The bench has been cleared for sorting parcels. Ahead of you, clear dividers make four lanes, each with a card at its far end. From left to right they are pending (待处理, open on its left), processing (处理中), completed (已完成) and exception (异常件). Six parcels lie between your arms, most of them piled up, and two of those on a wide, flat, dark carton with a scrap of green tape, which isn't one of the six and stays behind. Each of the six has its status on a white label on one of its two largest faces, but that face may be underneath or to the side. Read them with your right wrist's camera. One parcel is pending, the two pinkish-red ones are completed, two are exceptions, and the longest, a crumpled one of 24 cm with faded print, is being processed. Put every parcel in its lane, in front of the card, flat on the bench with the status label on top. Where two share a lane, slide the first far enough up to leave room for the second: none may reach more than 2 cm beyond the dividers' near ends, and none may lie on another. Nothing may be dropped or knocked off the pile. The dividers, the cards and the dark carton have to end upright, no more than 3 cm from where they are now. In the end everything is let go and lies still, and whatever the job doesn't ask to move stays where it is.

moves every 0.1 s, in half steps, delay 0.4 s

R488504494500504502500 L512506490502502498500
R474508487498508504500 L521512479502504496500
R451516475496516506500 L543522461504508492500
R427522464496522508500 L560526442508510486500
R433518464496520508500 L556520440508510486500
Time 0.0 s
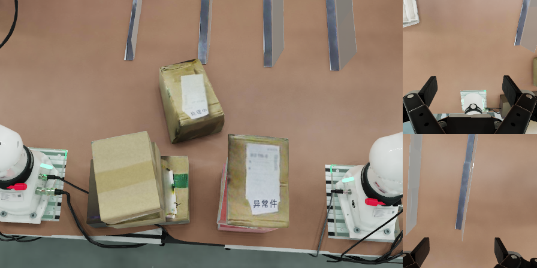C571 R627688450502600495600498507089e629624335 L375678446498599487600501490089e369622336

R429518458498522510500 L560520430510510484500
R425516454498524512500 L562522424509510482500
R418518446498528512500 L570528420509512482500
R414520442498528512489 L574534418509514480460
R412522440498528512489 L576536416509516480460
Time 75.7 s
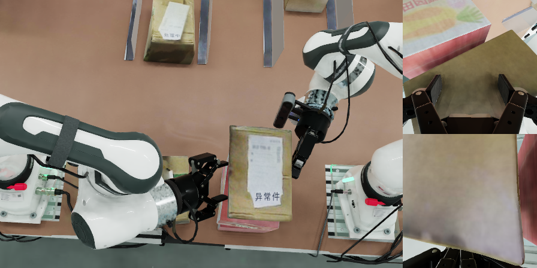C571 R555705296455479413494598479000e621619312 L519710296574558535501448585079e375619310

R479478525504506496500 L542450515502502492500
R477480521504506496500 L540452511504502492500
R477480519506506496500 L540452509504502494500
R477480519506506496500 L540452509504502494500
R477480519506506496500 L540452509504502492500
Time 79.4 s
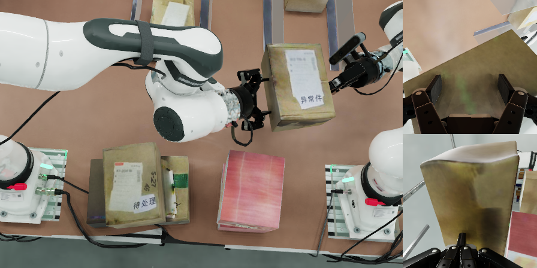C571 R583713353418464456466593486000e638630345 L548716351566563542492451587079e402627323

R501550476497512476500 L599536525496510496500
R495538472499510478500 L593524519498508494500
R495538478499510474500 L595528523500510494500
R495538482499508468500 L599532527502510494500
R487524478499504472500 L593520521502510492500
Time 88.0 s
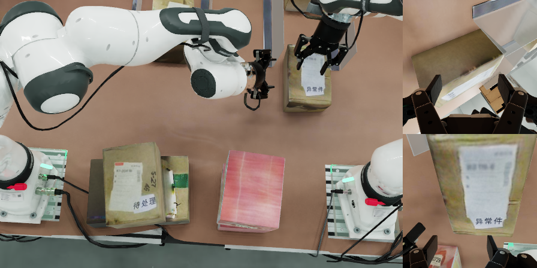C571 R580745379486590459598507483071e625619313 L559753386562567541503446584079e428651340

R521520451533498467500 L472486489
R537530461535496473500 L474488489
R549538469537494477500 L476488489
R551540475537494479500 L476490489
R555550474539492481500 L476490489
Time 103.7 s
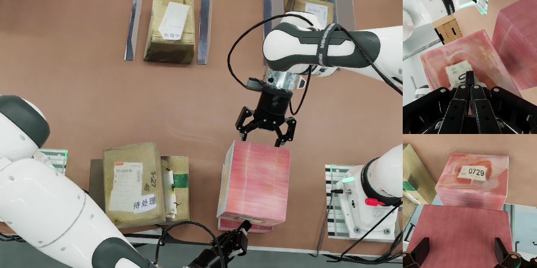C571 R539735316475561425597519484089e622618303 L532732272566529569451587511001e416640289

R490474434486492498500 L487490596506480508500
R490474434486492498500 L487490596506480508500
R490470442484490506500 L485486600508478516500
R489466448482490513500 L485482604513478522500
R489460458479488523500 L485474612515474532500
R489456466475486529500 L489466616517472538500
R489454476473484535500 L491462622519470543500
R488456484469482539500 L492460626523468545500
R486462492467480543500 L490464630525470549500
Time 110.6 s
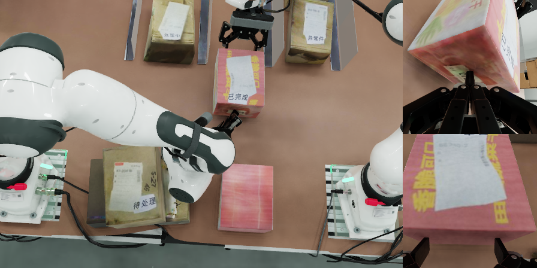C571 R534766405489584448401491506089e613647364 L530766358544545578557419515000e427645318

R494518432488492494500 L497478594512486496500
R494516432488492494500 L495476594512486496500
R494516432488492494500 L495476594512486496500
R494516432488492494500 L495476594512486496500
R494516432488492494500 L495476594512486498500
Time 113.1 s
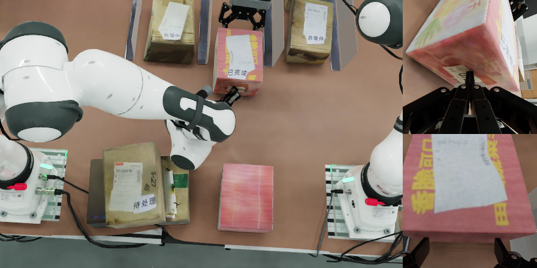C571 R535773427489584448401491507089e609665374 L531771381544545578557419514000e430648326

R487532456492494494500 L494510568508490496500
R487532458490496496500 L492510566508488496500
R489530458490496496500 L492508566508488498500
R489530458490496496500 L492508566508488498500
R489530458490496496500 L492508566508488498500
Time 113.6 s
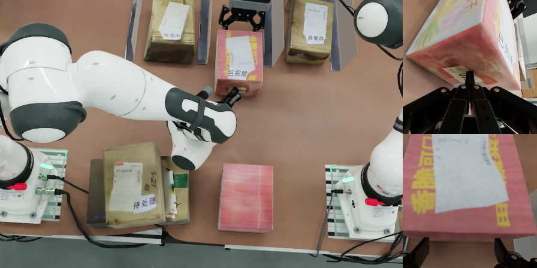C571 R535775427490585448401492506089e609667375 L532772381545544578556419514001e431649326

R489530458490496496500 L492508566508488498500
R489530458490496494500 L492508566506488498500
R489530458490496494500 L492508566506488498500
R489530458490496494500 L492508566506488498500
R489530458490496494500 L492508566506488498500
R491522468494496496500 L493506550506492498500
R493514478496498498500 L495504532504494500500
R498508490498500498500 L496504516502498500500
R500500500500500500500 L498502498500500500500
R500482512 L496494488
R501464524502500498500 L493486476
R497438532510500494500 L483472458
R493420536518500491500 L470456445
R493414532522502489500 L458448441
R488404506531502481482 L434432434
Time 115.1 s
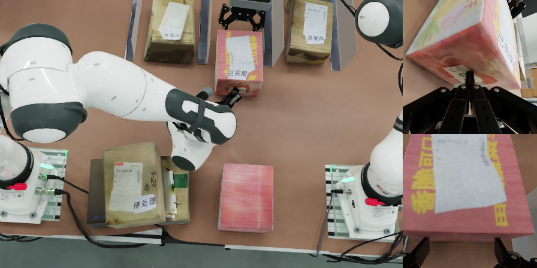C571 R534772428489585448401490506089e609665374 L532772379545544578556418513001e430648325

R483398480541504477482 L414422428500494502500
R484420446545504477482 L408424435500494504500
R490440424547504477500 L408428443502494504500
R503460410545504479500 L413434452502494506500
R518482435534504483500 L431454472502494506500
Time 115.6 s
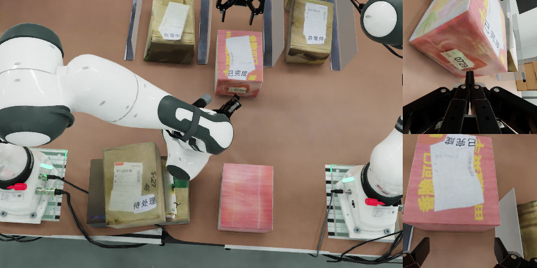C571 R529754431490591460401492506072e609655368 L528763368548543577555417512001e424642322

R522496435530504485500 L437462478502494506500
R520502435530504487500 L441466482502494506500
R512504426532504489500 L441466478502494506500
R508502438530502489500 L449470479502494506500
R508500432530502491500 L451468479504494504500
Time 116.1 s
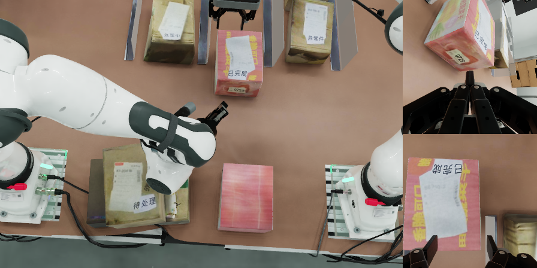C571 R526746418497597476400498506071e609639354 L520754360548543576555417513001e415634318

R508500430530502491500 L453468481504494504500
R508504422532504493500 L451468481504494504500
R508502440528502493500 L458472485502494506500
R510506436528502495500 L458472487502494506500
R512508436528500497500 L460472487502494506500
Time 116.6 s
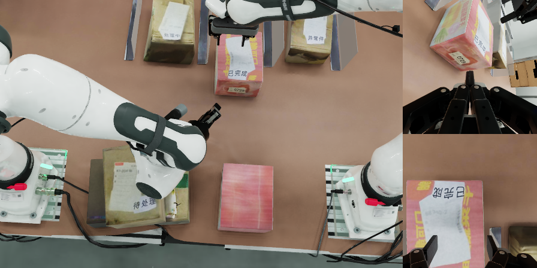C571 R525747404500599487400501507071e610631342 L515751357548543577555417513001e409630317

R510514428530500497500 L460474485502496506500
R508510442528500497500 L462478487502496504500
R512514440528500499500 L462478487502496504500
R514520442528498501500 L462478489502494504500
R518528435530498501500 L464476489502494504500
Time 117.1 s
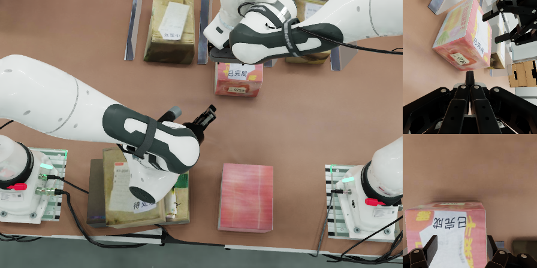C571 R526751389503600498400503508071e610625330 L511748355547544577555418513001e405628316

R515522448526498501500 L468478491504494504500
R519532459526496503500 L468480491504494506500
R523544471528494505500 L468482491504494506500
R519542481524494505500 L470484493502496506500
R516544502518496505500 L472484495502496504500
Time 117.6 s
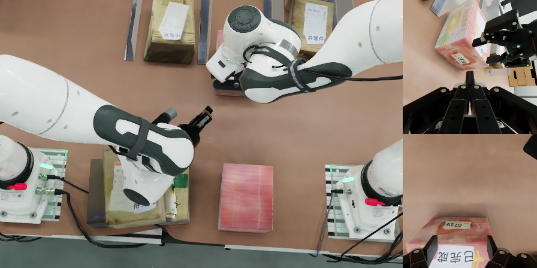C571 R529757376504599509400504508071e611623322 L509746353547544576555417513001e402626315

R507540528514496506500 L474484497502496504500
R496526560512498506500 L476486497502496504500
R486522578508500506500 L478488497502496506500
R477516591508500506500 L478490497502496506500
R469512599508500508500 L482488499502496504500
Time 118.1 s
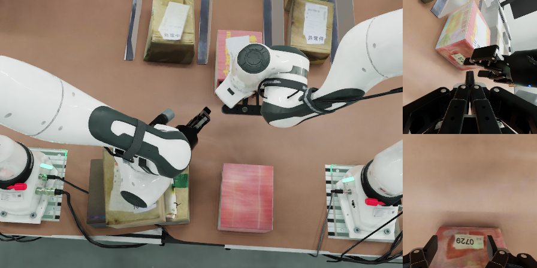C571 R535765374505597522400504506071e611622321 L508745352547543577555417513001e400626315

R466510583508500508500 L488490500
R466510587508498506500 L492494502
R469510593508496506500 L496500504
R468508581508496506500 L500502504
R471508589508496506500 L502504504
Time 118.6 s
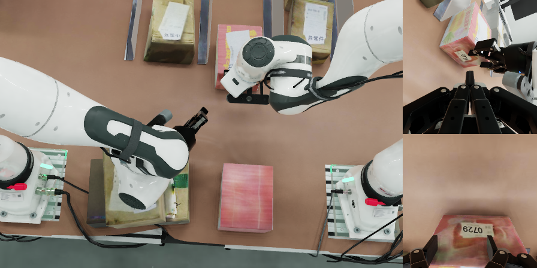C571 R538767389505596528400503507071e611624328 L505743351545544578556418513001e399625314

R473508597510496504500 L502504502
R472508585508496504500 L504504502
R475510591508496504500 L504504500
R475510599510496504500 L504504500
R476510587510494504500 L504504500
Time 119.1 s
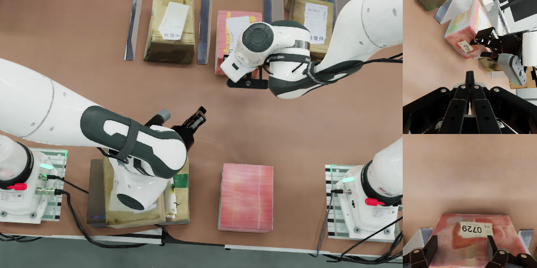C571 R538767401505595531400503507071e610627335 L504743352545543578556418513001e398624314

R477510595510494504500 L504504500
R477510599510494504500 L504504498
R476508587510494504500 L504504498
R477510595510494504500 L504504500
R477510601510492504500 L504504500
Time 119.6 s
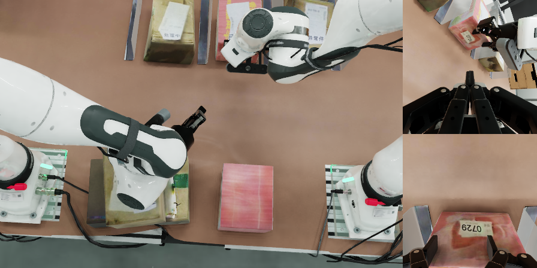C571 R539767415505593535400502507071e610630341 L504743352545544578556418513001e398624314

R477510589510492502500 L504504500
R477510597510492502500 L504504500
R477512603510492502500 L504504500
R477512591510494502500 L504504500
R479512599512494500500 L504502500
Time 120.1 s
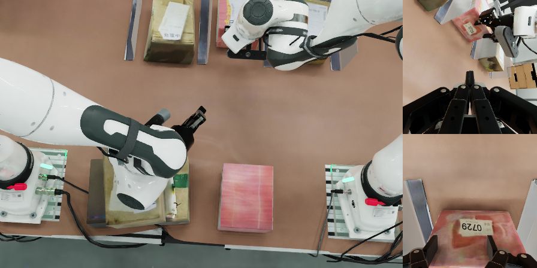C571 R540767429505592540400502508071e609634347 L504743352545544578556418513001e398624314

R479512601512494500500
R481512593510494500500
R481510589510494500500
R480510581510494500500
R480510573510494500500
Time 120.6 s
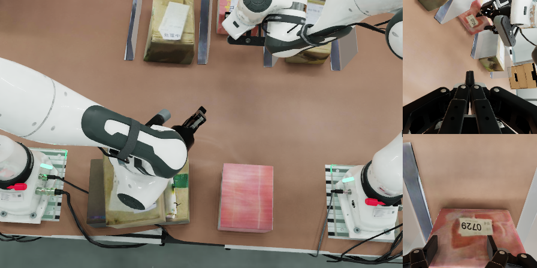C571 R540767443504590543400501507071e608638353 L505743352545544578556419513001e398625314

R480510567510494500500
R482508559508494500500
R481508553508494500500
R481508547506494500500
R481508545506496500500
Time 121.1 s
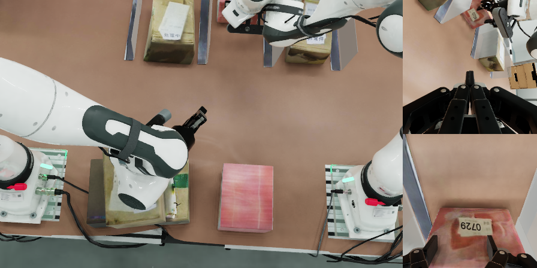C571 R540767455504589546400501508071e608643357 L505743352545544578556418513001e398625314

R483508542506496500500
R483508542506496500500
R485508538506496500500
R485508532504496500500
R485508526
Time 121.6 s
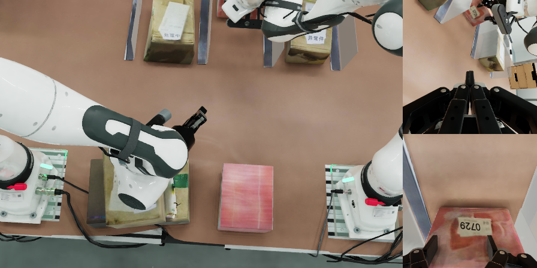C571 R540767459504588547400500508071e607645360 L505743352545544578556418513001e398625314

R485508522
R483508521
R483508519
R485508518
R486508512
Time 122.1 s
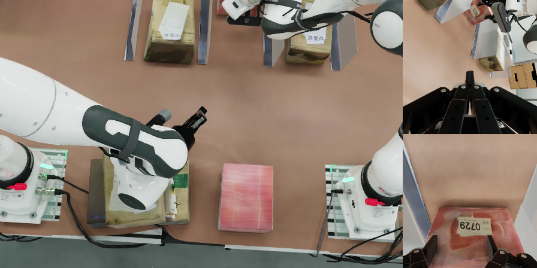C571 R540767461504588548400500508071e607646361 L505743352545544578556418513001e398625314

R488504506
R492500500
R496496498
R500494496
R502496496
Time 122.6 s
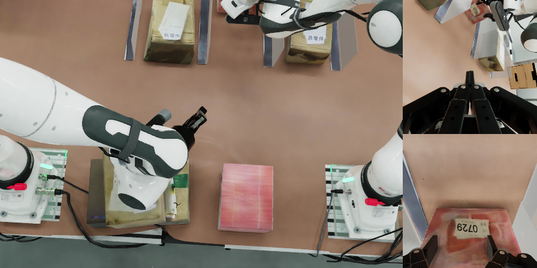C571 R539769464503587549400500506071e607648362 L505743352545544578556418513001e398625314

R504496496
R504498496
R504498496
R504498496
R504496496
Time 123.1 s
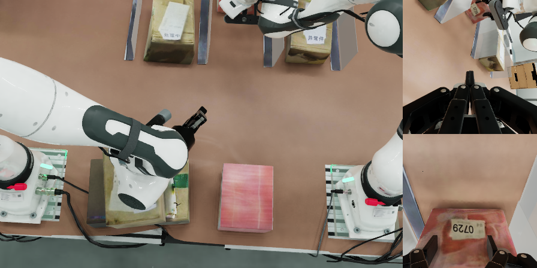C571 R538769464503587549400500506071e607649363 L505743352545544578556419514001e398625314

R504496496
R504496496
R504496496
R504496496
R504496496
R504496496
R504498496
R504498496
R504500496
R504500496
R502500496
R502502496
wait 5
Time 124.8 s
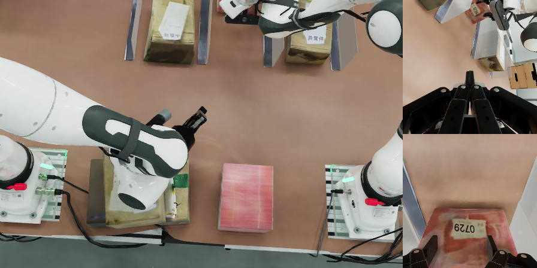C571 R538769463503587549400500506071e607648362 L505743352545544578556419514001e398625314

R500486492
R500472484 L500498498
R499452462498500498500 L504494490498498496500
R498436442494502498500 L506490484494494492500
R500442442492502498500 L507490482494494492500
R502446430486502498500 L511484468490490486500
R506452420482500497500 L515478454485486482500
R505454412480500497500 L518476443481482479500
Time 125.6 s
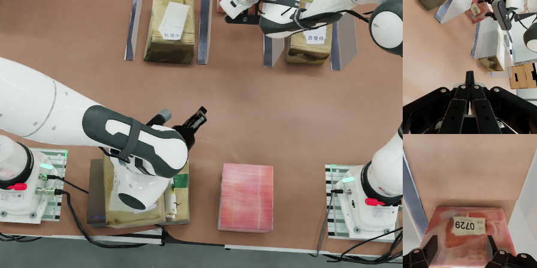C571 R538762460504587550400501506071e608644358 L505743351544544578556418514001e398625314

R505456406478500497500 L520470435479480475500
R505458402476500497500 L522470433479476471500
R504466416478498497500 L518474443483478474500
R504468416478498499500 L516474444481476473500
R503472412478498501500 L516476440479472473500
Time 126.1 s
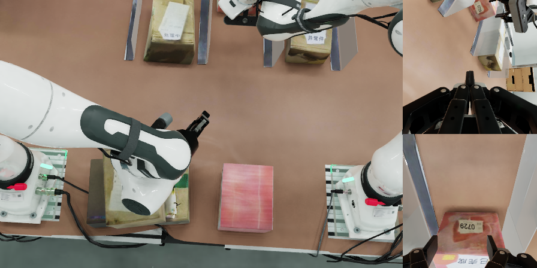C571 R538754448507590543400503509071e610636350 L508740345543548577548416525001e398624313

R502478430482498501500 L513482450483476476500
R502478424482498501518 L516482446483474474500
R500476418482500503518 L516486442481470473500
R496480434484498504518 L513492452485474478500
R498476430486498504505 L517496448485472476500
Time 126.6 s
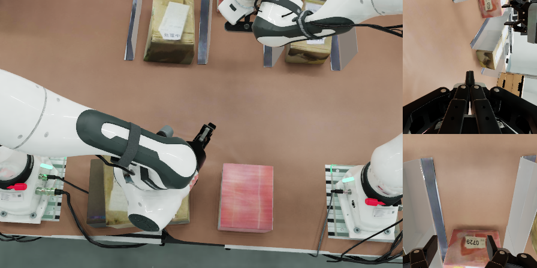C571 R539748432510594532401507509071e612630341 L511735335541552575531415542001e397624311

R500474422484500504500 L518502441483468474500
R498478438486498504500 L517508452487472480500
R498474432488498506500 L519512447485470480500
R498472424488498508500 L520514443483466476500
R496476440490498508500 L517516454485472480500
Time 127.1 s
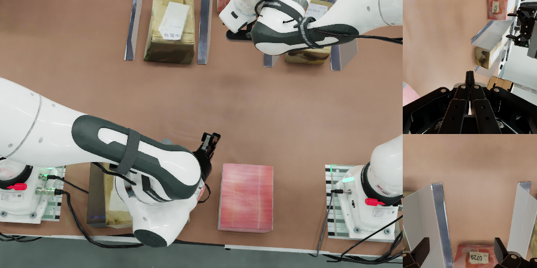C571 R540746419510596524401508511089e613626333 L514731327539554575511417554001e398625310

R496474434492498508500 L517516448485470478500
R496472424492500510500 L516518444483466476500
R492476442492498510500 L513518454487472482500
R494472434494498512500 L515520448487468480500
R492470426494498512500 L514522444485464478500
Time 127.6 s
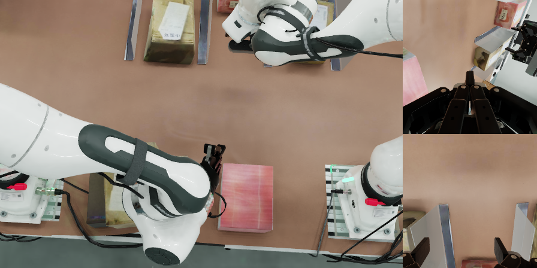C571 R541744406510598519401508512089e615622323 L517730319536556574493422563001e401626308

R488474444496498512500 L511522454489470482500
R486472434496498514500 L513526448487468480500
R484472424494498516500 L512528444487464478500
R480474443496496514500 L509526454489470482500
R482472436496496514500 L511528448489466480500
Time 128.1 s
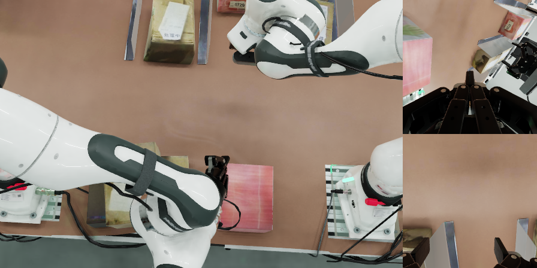C571 R544742392508599514401506514089e616620310 L520730310532559574470432567001e406629306

R482472428494498516500 L510532442487462478500
R480476445494496514500 L507528452491468482500
R482476436492496514500 L510532446491466480500
R484476426490496516500 L510536442489462478500
R481478410485496518500 L512540432487456474500
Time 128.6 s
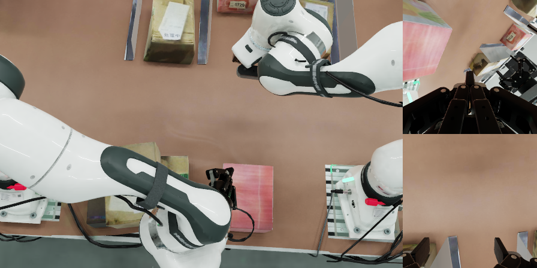C571 R544742380505599510401503516089e618619300 L521731304529561574452442566001e411632303

R481478402483496519500 L514544426487454472500
R480476431488494516500 L510540442491464480500
R478480431484494514500 L510544440493464480500
R474486423478492517500 L510546438493460478500
R472486439480492515500 L505538448495468482500
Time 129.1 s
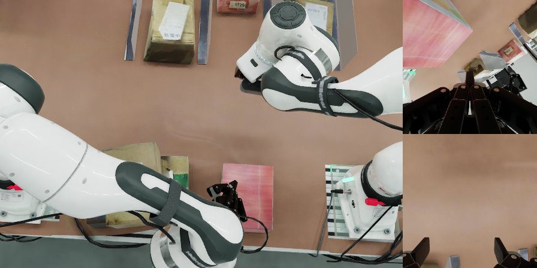C571 R545742366501600503402500518089e622619291 L524733294524562575432456559001e417637299

R468492433476492517500 L508542440495466482500
R466496423470492517500 L508548436495462478500
R466494435474492517500 L504542446497466482500
R462498429470490515500 L508548440497464480500
R460504423464490515500 L510554434499462478500
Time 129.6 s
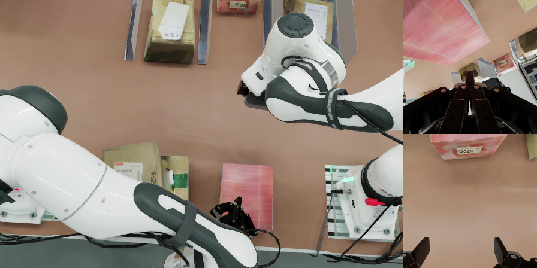C571 R546743354499600493402500518089e626620286 L527737285521562575418469548001e424645294

R458504433466490515500 L506548444499466482500
R452512433462490517500 L508550442499466482500
R448516437460490517500 L506550444501466482500
R446518440460490515500 L505548448501468482500
R446518448462492515500 L503546452502470484500
